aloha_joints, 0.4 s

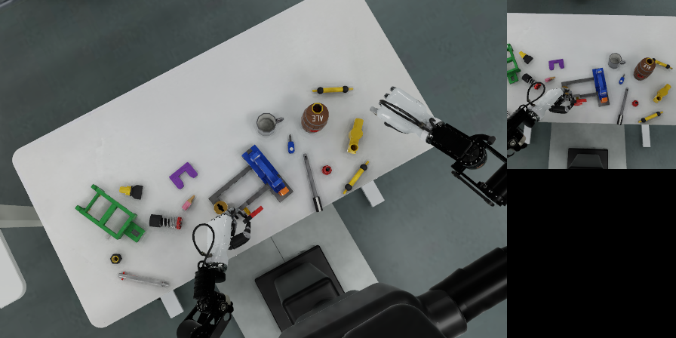R joints 36 -82 51 105 -103 18 6, 408 -352 254, 4 37 -93, 93 32 17, 26, tips -67 134 179, -67 174 195, -65 125 143, -84 131 131, -103 137 120. L joints -30 40 -26 -108 73 17 24, 351 64 102, -2 -91 -42, 100 1 -5, 11, tips 39 118 194, 42 164 208, 45 124 155, 66 127 146, 87 134 139. Camera 343 54 1395, 9 -5 -99, -48 -88 0
[-0.530, 0.706, -0.453, -1.890, 1.278, 0.303, 0.427, 0.12, 0.039, 0.118, 0.194, 0.042, 0.164, 0.208, 0.045, 0.124, 0.155, 0.066, 0.127, 0.146, 0.087, 0.134, 0.139, 0.633, -1.435, 0.883, 1.825, -1.798, 0.319, 0.108, 0.29, -0.067, 0.134, 0.179, -0.067, 0.174, 0.195, -0.065, 0.125, 0.143, -0.084, 0.131, 0.131, -0.103, 0.137, 0.120]

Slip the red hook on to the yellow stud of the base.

[-0.545, 0.698, -0.460, -1.862, 1.262, 0.285, 0.415, 0.00, 0.039, 0.118, 0.194, 0.042, 0.164, 0.208, 0.045, 0.124, 0.155, 0.066, 0.127, 0.146, 0.087, 0.134, 0.139, 0.633, -1.435, 0.883, 1.825, -1.798, 0.319, 0.108, 0.33, -0.067, 0.134, 0.179, -0.067, 0.174, 0.195, -0.065, 0.125, 0.143, -0.084, 0.131, 0.131, -0.103, 0.137, 0.120]
